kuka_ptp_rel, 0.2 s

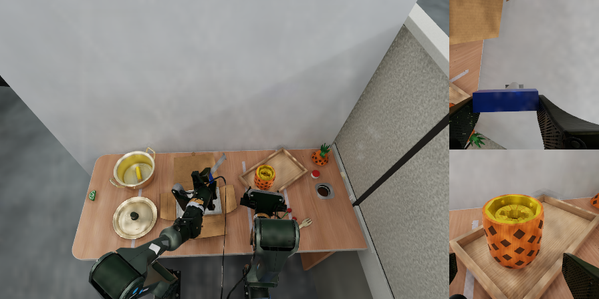R joints -5 92 -5 9 -58 -2, 302 -201 77, 90 -17 -41, -19 -98 -1, 98. L joints -39 73 -22 -36 -34 -89, 313 2 186, 92 -28 -29, 37 30 88, 56. Camera -122 -37 1001, 56 -2 -83, -3 -100 0

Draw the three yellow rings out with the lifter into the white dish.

R: PTP_REL {A1 -1.88, A2 2.11, A3 0.50, A4 -1.96, A5 -2.92, A6 0.16}
R: GRIP(99.3)
L: GRIP(40.3)
